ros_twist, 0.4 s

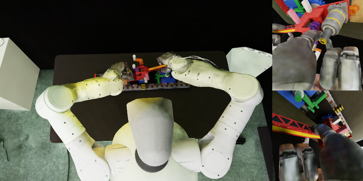R 516 -116 184, 3 17 -98, -100 -7 -4, 13, tips -28 -87 195, -26 -106 196, -15 -76 99, 4 -80 92, 22 -87 79. L 499 75 191, 10 -51 -85, 92 38 -13, 15, tips -31 92 191, -30 114 191, -12 79 97, 5 80 91, 24 86 80. Camera 3 52 1301, 32 -1 -95, -7 -100 -1

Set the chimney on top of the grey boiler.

right_twist: {linear: {x: 0.000, y: 0.000, z: 0.000}, angular: {x: 0.00, y: 0.00, z: 0.00}}
right_gripper: {position: 0.004}
right_thumb: {thumb_x: 0.000, thumb_y: 0.000, thumb_z: 0.000}
right_index: {index_x: 0.000, index_y: 0.000, index_z: 0.000}
right_middle: {middle_x: 0.000, middle_y: 0.000, middle_z: 0.000}
right_ring: {ring_x: 0.000, ring_y: 0.000, ring_z: 0.000}
right_little: {little_x: 0.000, little_y: 0.000, little_z: 0.000}
left_twist: {linear: {x: 0.001, y: 0.000, z: 0.000}, angular: {x: 0.01, y: 0.00, z: 0.33}}
left_gripper: {position: 0.000}
left_thumb: {thumb_x: 0.000, thumb_y: 0.000, thumb_z: 0.000}
left_index: {index_x: 0.000, index_y: 0.000, index_z: 0.000}
left_middle: {middle_x: 0.000, middle_y: 0.000, middle_z: 0.000}
left_ring: {ring_x: 0.000, ring_y: 0.000, ring_z: 0.000}
left_little: {little_x: 0.000, little_y: 0.000, little_z: 0.000}
